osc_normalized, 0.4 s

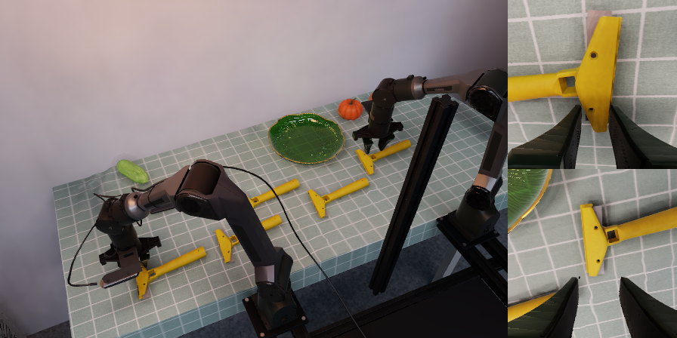R 298 -183 98, 8 -9 -99, -22 -97 8, 36. L 237 557 36, 7 -10 -99, 11 99 -9, 24. Camera -459 557 1016, 64 -29 -71, -42 -91 0

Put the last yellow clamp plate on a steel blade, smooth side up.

[0.000, 0.000, 0.000, 0.000, 0.000, 0.000, 0.28, 0.002, 0.001, 0.000, 0.000, 0.000, 0.000, 0.62]
